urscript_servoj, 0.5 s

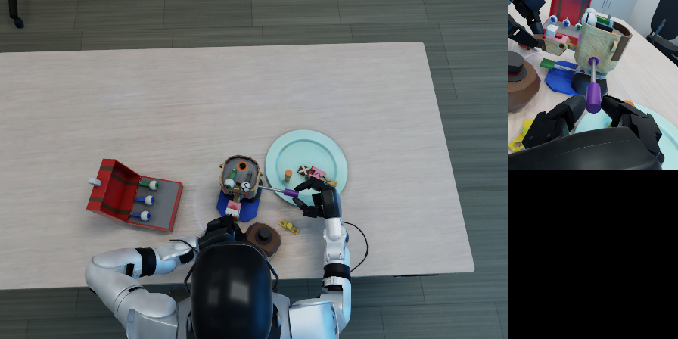R joints -12 -25 -7 21 -1 -15 4, 310 -155 88, 30 90 -31, 93 -21 30, 16, tips -8 71 128, -9 94 128, -47 40 57. L joints -51 51 -94 -9 100 30 27, 232 25 77, 77 -19 -61, -25 -97 -2, 23, tips 3 69 122, 2 99 128, 45 46 56. Camera 28 -32 1064, 34 -1 -94, -1 -100 1
servoj([-0.2144, -0.4372, -0.1291, 0.3727, -0.0257, -0.2581, 0.0736]) # right
rq_move(212) # right
set_thumb([-0.008, 0.071, 0.128]) # right
set_index([-0.009, 0.094, 0.128]) # right
set_middle([-0.047, 0.040, 0.057]) # right
servoj([-0.8845, 0.8899, -1.6444, -0.1559, 1.7526, 0.5292, 0.4743]) # left
rq_move(194) # left
set_thumb([0.003, 0.069, 0.122]) # left
set_index([0.002, 0.099, 0.128]) # left
set_middle([0.045, 0.046, 0.056]) # left

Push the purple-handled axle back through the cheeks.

rq_move(255) # right
servoj([-0.8846, 0.8891, -1.6428, -0.1660, 1.7436, 0.5382, 0.4770]) # left
rq_move(255) # left
